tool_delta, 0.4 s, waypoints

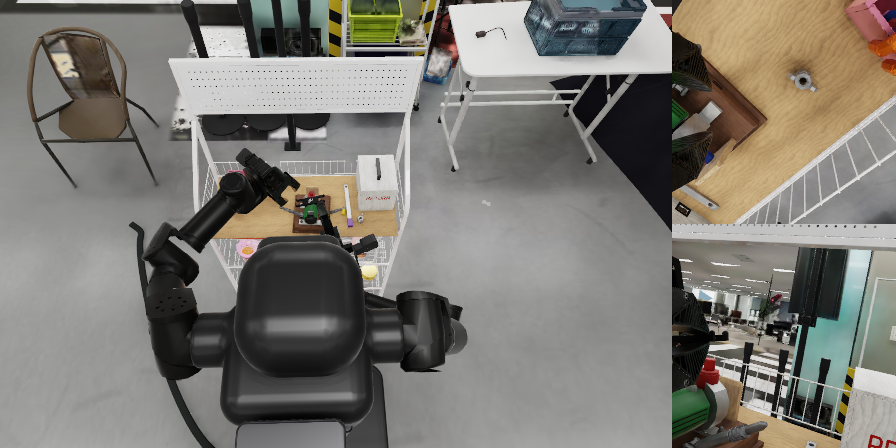R -27 1103 707, -27 3 96, 20 98 2, 5. L -134 1150 772, 25 93 28, 63 -37 68, 36. Camera 1268, 2 87 50, 100 -2 0

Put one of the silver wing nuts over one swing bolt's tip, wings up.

R494529507502516521495 L514496505511518529501
